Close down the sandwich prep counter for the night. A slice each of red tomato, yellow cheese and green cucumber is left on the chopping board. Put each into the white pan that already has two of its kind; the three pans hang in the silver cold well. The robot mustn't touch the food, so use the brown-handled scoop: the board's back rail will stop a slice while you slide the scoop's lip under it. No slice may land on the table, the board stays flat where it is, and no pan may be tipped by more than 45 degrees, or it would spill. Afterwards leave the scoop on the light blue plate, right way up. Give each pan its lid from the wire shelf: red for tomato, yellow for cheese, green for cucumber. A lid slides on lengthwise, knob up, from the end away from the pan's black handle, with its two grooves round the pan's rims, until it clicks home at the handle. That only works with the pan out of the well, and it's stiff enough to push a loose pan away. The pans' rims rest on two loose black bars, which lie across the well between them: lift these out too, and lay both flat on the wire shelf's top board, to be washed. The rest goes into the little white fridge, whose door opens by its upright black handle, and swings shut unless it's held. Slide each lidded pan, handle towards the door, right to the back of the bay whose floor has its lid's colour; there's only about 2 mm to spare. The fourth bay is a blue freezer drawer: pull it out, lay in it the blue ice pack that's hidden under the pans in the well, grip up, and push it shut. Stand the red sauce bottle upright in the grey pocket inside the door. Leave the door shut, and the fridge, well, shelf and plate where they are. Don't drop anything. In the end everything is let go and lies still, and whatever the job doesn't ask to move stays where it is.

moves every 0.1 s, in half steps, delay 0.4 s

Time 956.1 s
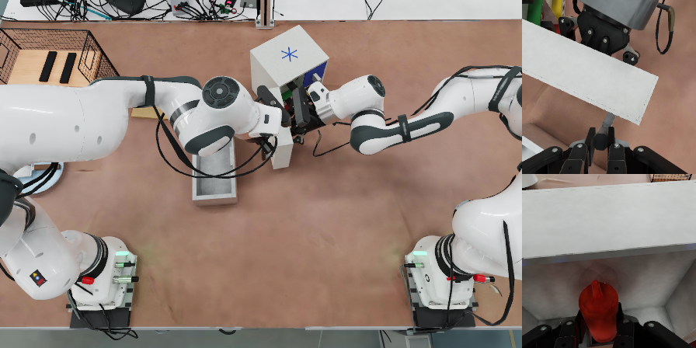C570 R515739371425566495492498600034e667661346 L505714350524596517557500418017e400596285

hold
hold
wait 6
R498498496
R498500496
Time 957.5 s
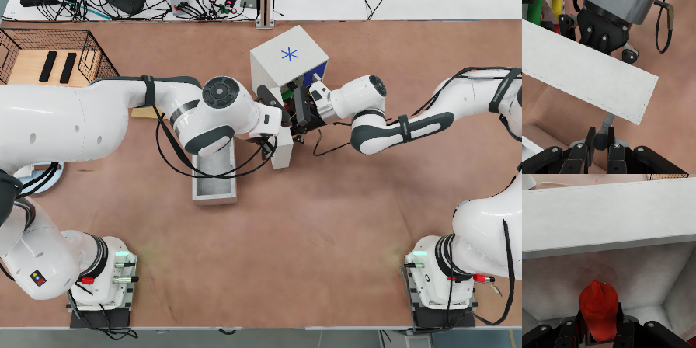C570 R515739371424565495493499600034e668662346 L505714350524596517557500418017e400596285

R500516500
R500520502
R500518502
R500516502
R498514502
R498514502
R498514502504498498525
R498514502504498498525
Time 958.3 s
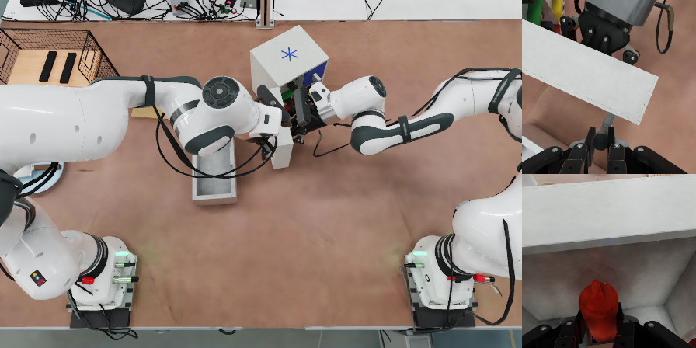C570 R515740371424565495493499600034e668663346 L505714350524596517557500418017e400596285

R498512502502498498525
R496508504502498500517
R494502504
R496500506
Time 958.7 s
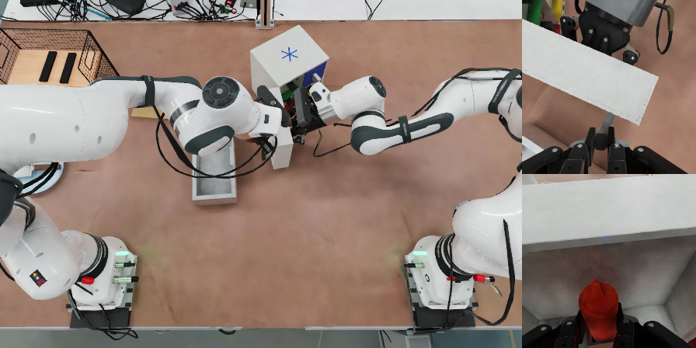C570 R516740371424565495493499600037e668663346 L505714350524596517557500418017e400596285

R496500506
R498500506
hold
hold
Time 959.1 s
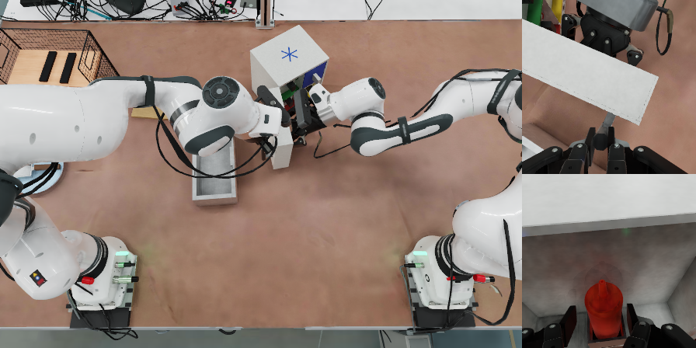C570 R516741370424565495492498600058e668664346 L505714350524596517557500418017e400596285

hold
hold
R524480500
R546462502
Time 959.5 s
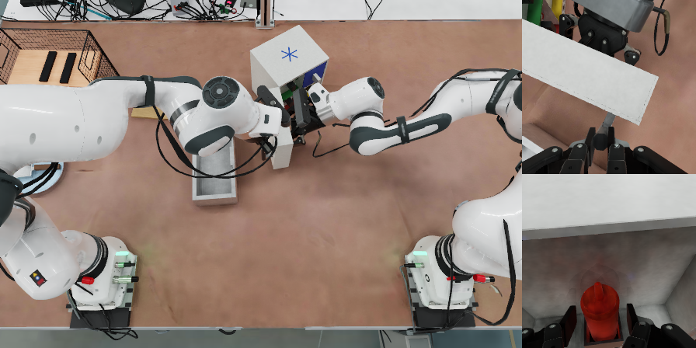C570 R515741371424565495492498600058e668664347 L505714350524596517557500418017e400596285

R568444502 L498498502
R588432498 L498498502
R600434490494504496500
R604440484492506494500
R606452478492510492500
R608464476492512490500
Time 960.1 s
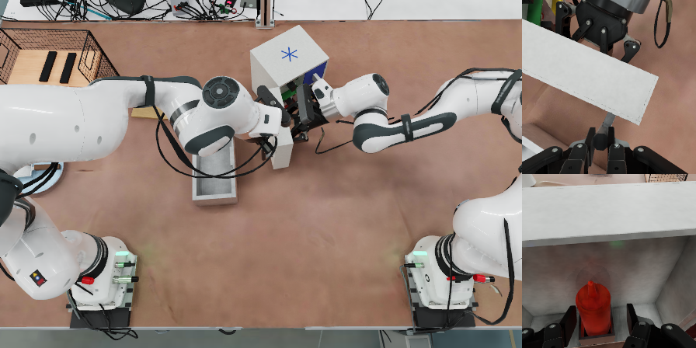C570 R518737374424564497492495600058e672663345 L505714350524596517557500418017e400596285

R612474478492516486500
R616480480490520482500
R618482480490522480500
R618484480488524480500
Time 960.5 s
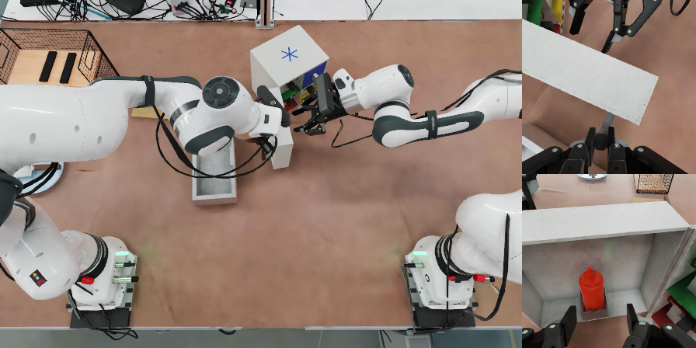C570 R531728376423563500497496600058e685661337 L505714350524596517557500418017e400596285

R616488480488526480500
R616490480488528480500
R616490480488528480500
R614490480488528480500
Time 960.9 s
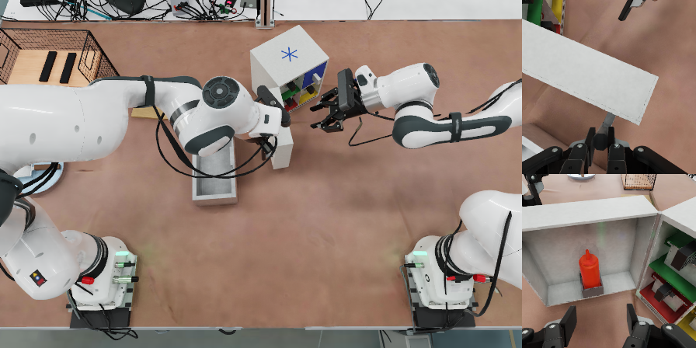C570 R545723377424565506504496600058e695655328 L505714350524596517557500418017e400596285

R614492480486528482500
R612492480486528482500
R612494482486528482500
R610494482486528484500
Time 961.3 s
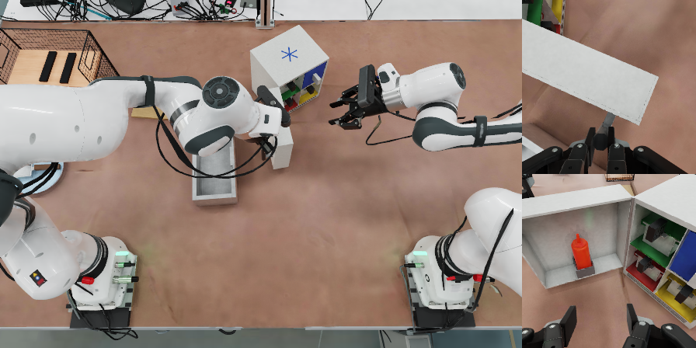C570 R560720378428568514516496599058e703648316 L505714350524596517557500418017e400596285

R602496482486528484500
R590498480486526486500
R576500478488522488500
R550506476488516490500
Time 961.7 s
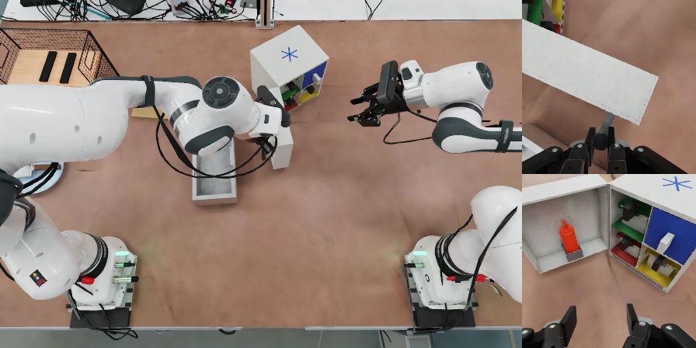C570 R575716380433572521527497596058e709643302 L505714350524596517557500418017e400596285

R540508476488514490500
R534508478486514490500
R534508482486514490500
R534508482488512492500e492468466
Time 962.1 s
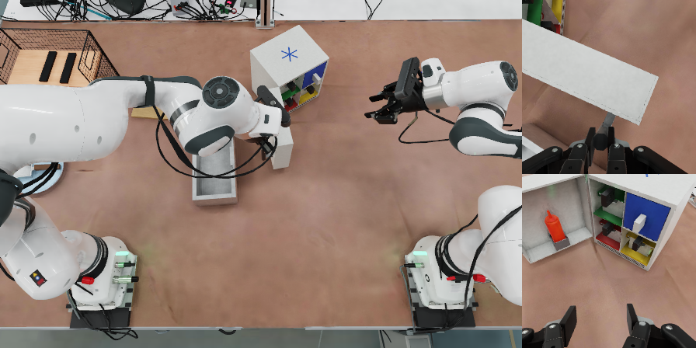C570 R587714381438574527536496593058e713640290 L505714350524596517557500418017e400596285

R534510482488512492500e492470466
R532510480488512494500
R528506480488512494500
R526504478488512494500
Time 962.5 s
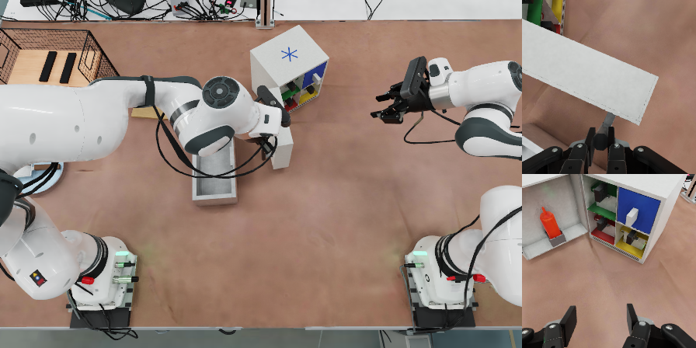C570 R592713380441575528539497592058e714640285 L505714350524596517557500418017e400596285

R520506478490510496500
R514508478490508496500
R510510478490508496500
R506510478490506496500
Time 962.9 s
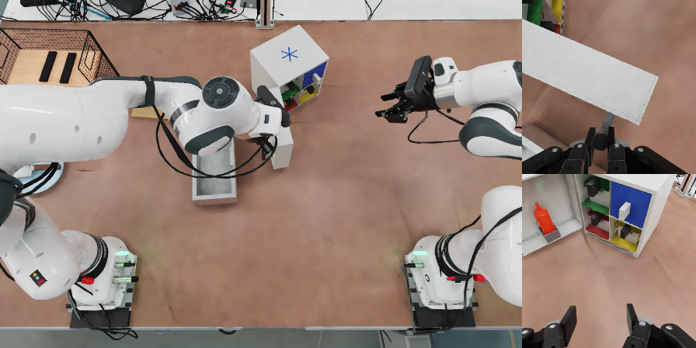C570 R595713381443576529542496591058e714639282 L505714350524596517557500418017e400596285

R506508480490506496500
R506508480490506496500
R508508482490506496500
R508508488494506496500
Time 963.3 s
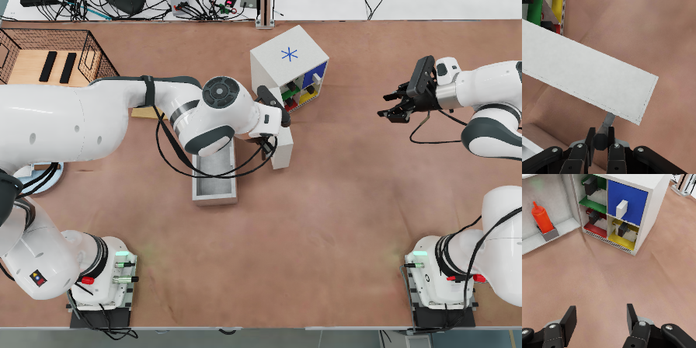C570 R597712381443577530543496590058e714639281 L505714350524596517557500418017e400596285

R508508494
R504504500
hold
R496496506
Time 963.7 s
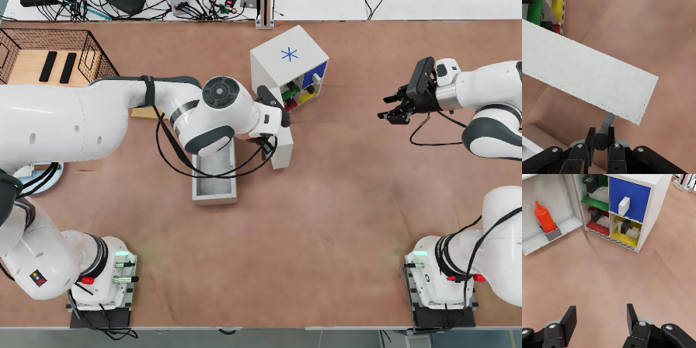C570 R597713379444578528544499590058e714638280 L505714350524596517557500418017e400596285

R494494506
R494494504
R496496504
R496498502
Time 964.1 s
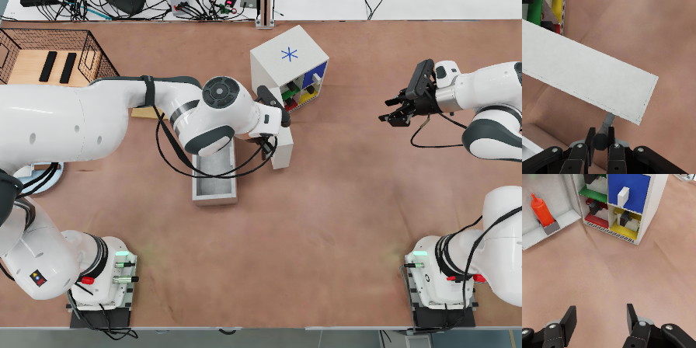C570 R598714378447580528546500589058e712635279 L505714350524596517557500418017e400596285

hold
hold
L508498500
L518498498502498498490
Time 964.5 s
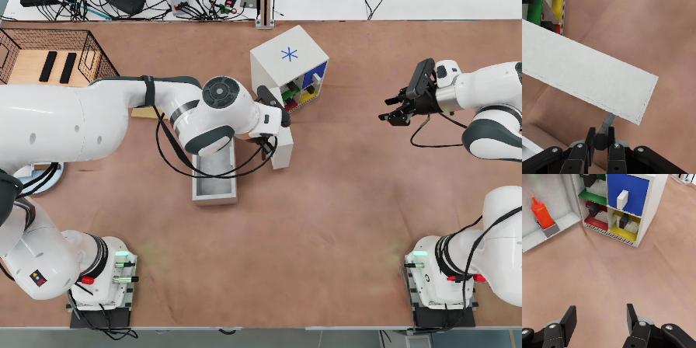C570 R598713378446579528546499589058e712635279 L505714350524596517557500418017e400596285

L538498494
L556498492504498496490
L580498490506498494490
L596498492506500492490
L604498498506498490490
L606498504506498490490
L604498512506498492490
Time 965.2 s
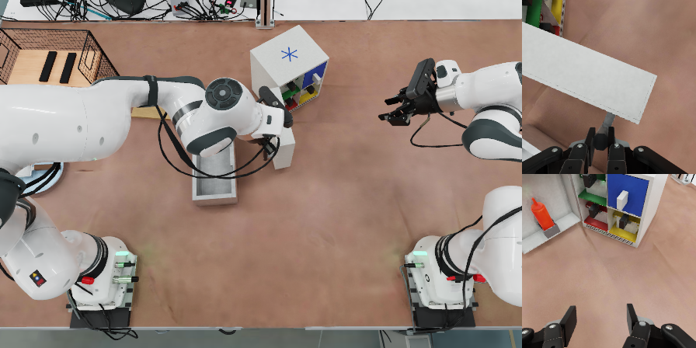C570 R598713378446579529546499589058e712635279 L507714350525595518558500419017e401597286

L600498516506498492490
L596498524506496492490
L594498528506496492490
L588498536506496494490
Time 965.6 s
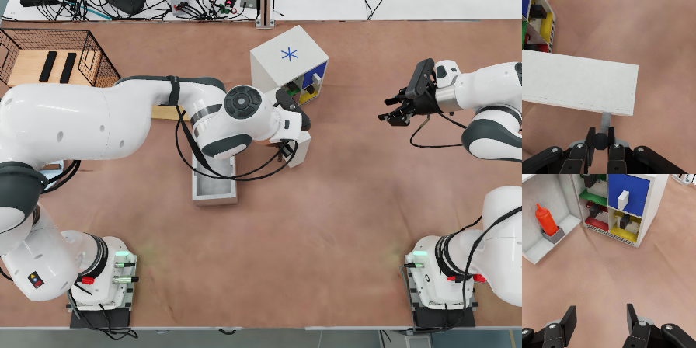C570 R597714378446579528546500589058e712635279 L520714349529594521558500419017e407599289

L586498540506496494490
L580498546508496494490
L576498550508496494490
L572498554508494496490
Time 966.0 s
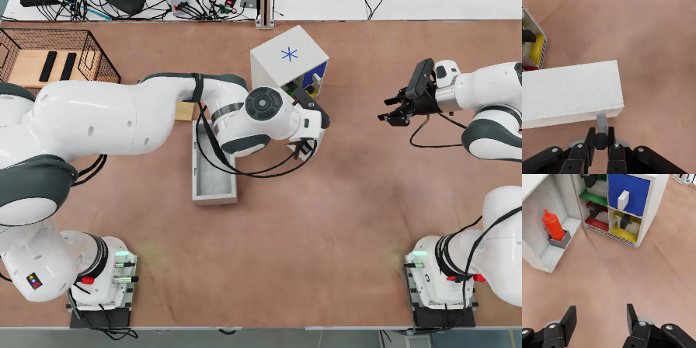C570 R597714378446579528546500589058e712635279 L534713352533592523558499419017e415604294

L568498558508494496490
L562500562508494496490
L558500566506494496490
L552500568506496496490
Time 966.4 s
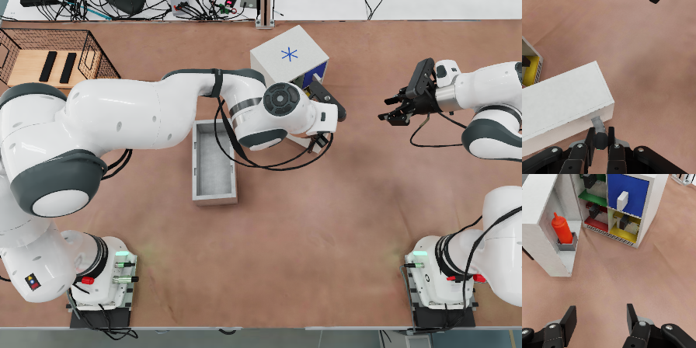C570 R597713378446579528546500589058e712635279 L546713358536590525559499419017e422610298

L548500572506496498490
L542500574506496498490
L536500576506498498490
L530500576506498500490
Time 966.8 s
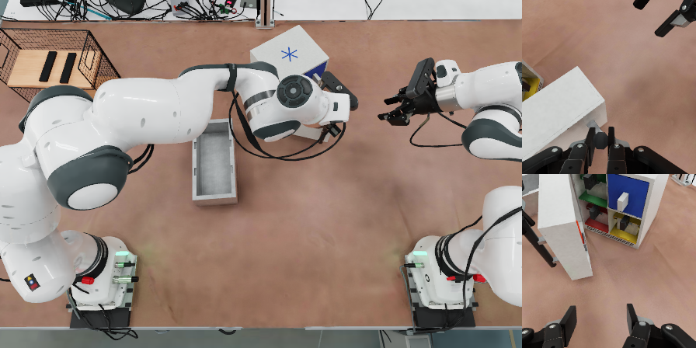C570 R597713378445579528546500589058e713635279 L555713367540587529560499420017e428617302

L524500576506498500490
L518502574506498500490
L512502566
L506502548502500502490
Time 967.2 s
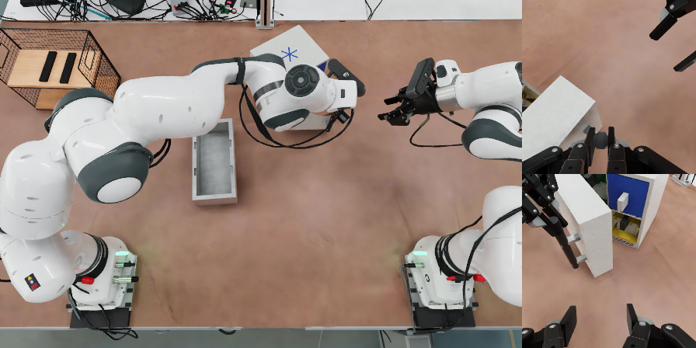C570 R597713378445579528546500589058e713636279 L562713379543584532562498421017e433625307

L502502534
L500504524500500504490
L498504506
L498504502
